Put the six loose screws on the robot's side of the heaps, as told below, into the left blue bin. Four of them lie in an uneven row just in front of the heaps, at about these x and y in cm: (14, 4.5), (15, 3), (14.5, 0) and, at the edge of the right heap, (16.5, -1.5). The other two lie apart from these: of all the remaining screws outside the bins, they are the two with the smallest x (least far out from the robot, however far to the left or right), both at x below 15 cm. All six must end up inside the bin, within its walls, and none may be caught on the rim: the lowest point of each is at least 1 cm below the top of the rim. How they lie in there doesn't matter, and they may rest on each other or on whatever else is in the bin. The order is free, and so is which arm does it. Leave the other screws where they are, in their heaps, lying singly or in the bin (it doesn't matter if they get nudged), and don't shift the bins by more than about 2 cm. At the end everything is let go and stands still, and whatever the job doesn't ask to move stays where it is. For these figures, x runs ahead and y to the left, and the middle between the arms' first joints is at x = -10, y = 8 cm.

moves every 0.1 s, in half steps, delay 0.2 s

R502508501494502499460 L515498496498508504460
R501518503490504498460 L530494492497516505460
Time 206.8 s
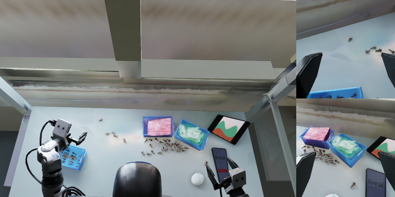C563 R565707289467530589594509532082e551716228 L429720324534560572593491464082e424707260

R503532504480506495460 L557500487495528511460
R503542504475508492474e508484479 L574508484494536513475
R502534501480506495487e509484480 L559508488495528511487
R499534502482504496500 L558516485495530511500
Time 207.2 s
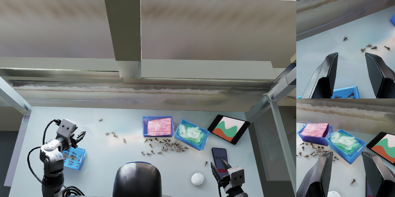C563 R566711290470539587595510528028e551716227 L436721322540564566588495453028e424706260

R497534505479504497500 L563524484494534513500
R500528504482504496500 L553520487495528511500
R504534502478506494500 L554524488495530511500
R504540502477508493500 L560532486494534513500
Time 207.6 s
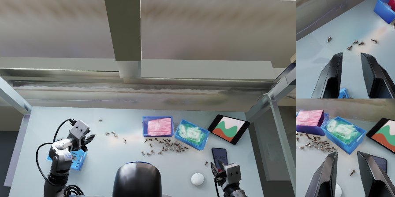C563 R565717291473549583596511525025e552714225 L446724320547568556578498438025e424706261

R504532500481506493500 L547526489497528512500
R504534500480506495500 L550530488496530513500
R506538501477508493500 L554536488496534513500
R504532500480506495500 L545530490497528512500
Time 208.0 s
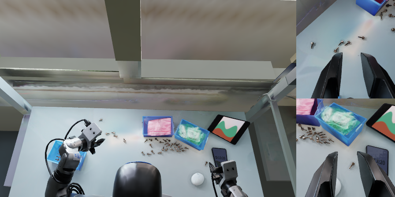C563 R566722292477558578597511521025e554713226 L454728318551573545567499425025e425706263

R504534502481508493500 L545536488497528512500
R505538504479508492500 L552540489496532513500
R504530502481506493500 L544530492497526512500
R504532502478506494500 L545536490494528513500
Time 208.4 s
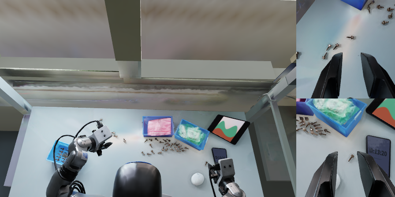C563 R566729292482569570598510515025e556713227 L463734316554578533551501414025e426706267

R506536501477508493500 L553542487494532513500
R505530503481506493500 L544534492498526510500
R507534499480508495500 L545538488497528512500
R506538501477508493500 L552540489496532513500
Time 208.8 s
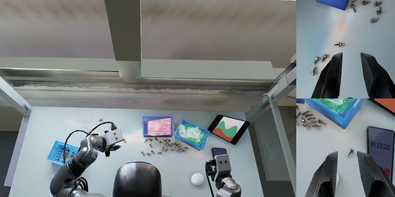C563 R566734293486578561599509512025e559713230 L471740315553582520535501406025e429706272

R506530501481508493500 L544530492497526512500
R505532498481508493500 L539532488495526511500
R507530499483508494500 L538530489495526511500
R506530501483506494500 L545528493498528510500
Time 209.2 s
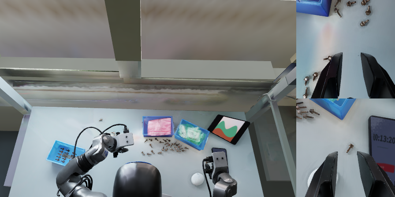C563 R566740294490584553599507507025e560713234 L478746313550586510521500402025e433707277

R507518499487504494500 L527520495498518508500
R507516499489504495500 L522516495499514506500
R508512502491504496500 L523512498499514506500
R507514503491504496500 L527510499500514504500
